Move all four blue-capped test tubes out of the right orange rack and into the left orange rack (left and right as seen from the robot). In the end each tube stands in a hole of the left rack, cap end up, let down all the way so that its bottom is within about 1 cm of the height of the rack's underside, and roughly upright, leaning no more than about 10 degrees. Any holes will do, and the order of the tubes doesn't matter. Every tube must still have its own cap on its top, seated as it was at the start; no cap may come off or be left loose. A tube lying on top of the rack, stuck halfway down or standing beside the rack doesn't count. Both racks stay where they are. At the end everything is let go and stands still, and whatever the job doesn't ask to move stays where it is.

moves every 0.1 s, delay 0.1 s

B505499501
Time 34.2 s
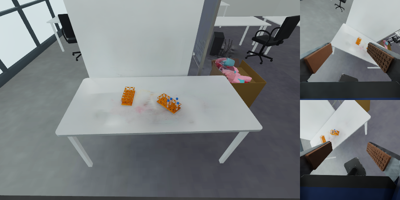C544 R625568308500582557578536449076 L367569331502562578587460530075 E500543

B509497499
B514495498
B517494497
B518493497
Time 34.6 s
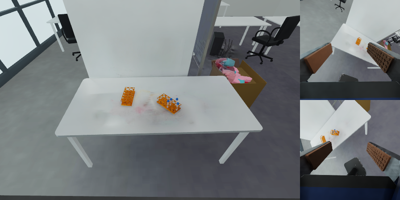C543 R626568311499582557579536450076 L368569331501562578587460531075 E500543

B518493497
B518493496
B518493496
B518493496
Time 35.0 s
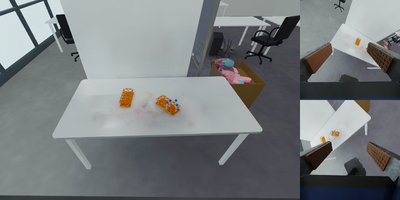C543 R626565313499582557579536450076 L368566333501562578587460530075 E500543

B518493496
B518493496
B518493496
B518493496
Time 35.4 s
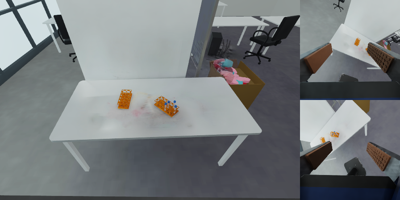C543 R625567311500582557578536449076 L367568333501562578587460530075 E500543

B518493496
B518493496
B518493496
B517493496
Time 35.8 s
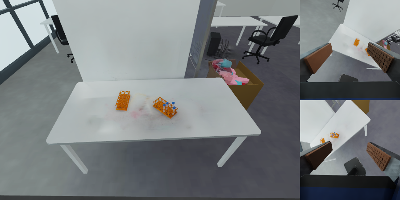C543 R627568314499582557579536450076 L369568335501562578587460531075 E500543

B517493496
B518493496
B518493496
B518493496
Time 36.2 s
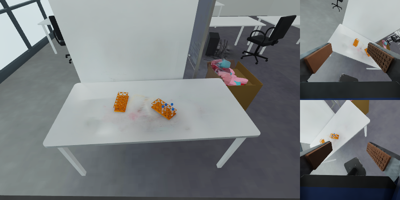C544 R626567308500582557578536449076 L369567332502562578587460529075 E500543

B518493496
B518493496
B518493496
B518493496
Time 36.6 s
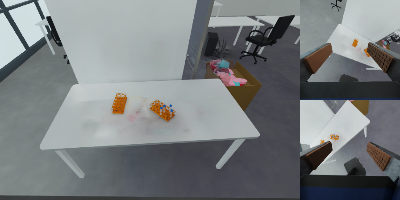C543 R627564307500582557578536449076 L369564331502562578587460530075 E500543

B518493496
B518493496
B518493496
B518493496
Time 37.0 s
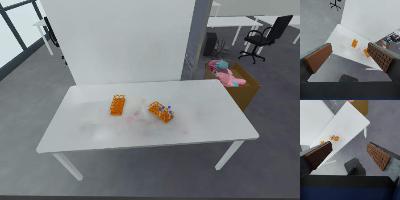C543 R625565310500582557578536449076 L367566332501562578587460530075 E500543

B518493496
B518493496
B518493496
B518493496
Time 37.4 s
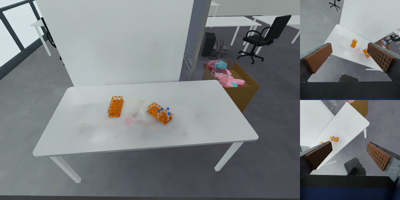C543 R628566309500582557578536449076 L370567332502562578587460530075 E500543

B518493496
B518493496
B518493496
B518493496
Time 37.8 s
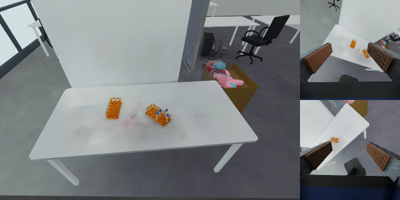C543 R630567312499582557579536450076 L372568333501562578587460530075 E500543

B518493496
B518494496
B518494496
B518493496
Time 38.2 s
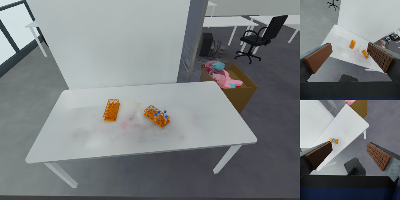C544 R628569308500582557578536449076 L370570330501562578587460530075 E500543

B517493496
B517493496
B518493496
B518493496
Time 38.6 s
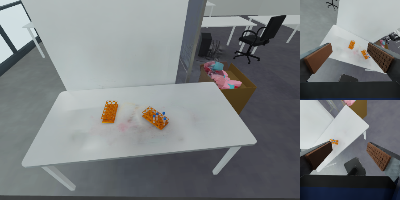C543 R628565309500582557578536449076 L370566333502562578587460529075 E500543

B518493496
B518493496
B518493496
B518493496
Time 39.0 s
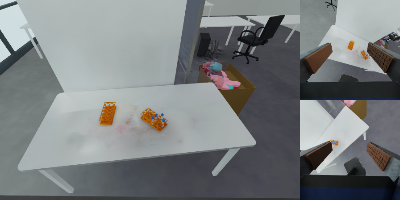C543 R625567311499582557579536450076 L367568331501562578587460531075 E500543

B518493496
B518493496
B518493496
B518493496
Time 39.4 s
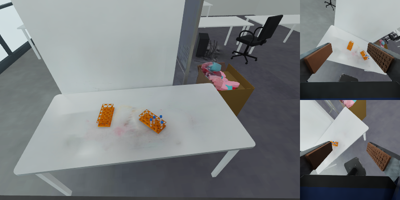C543 R624567311499582557579536450076 L366568332501562578587460530075 E500543

B518493496
B518493496
B518493496
B518493496
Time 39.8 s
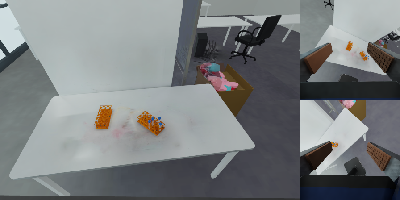C543 R626569305500582557578536448076 L369569330502562578587460529075 E500543

B518493496
B518493496
B518494496
B518494496
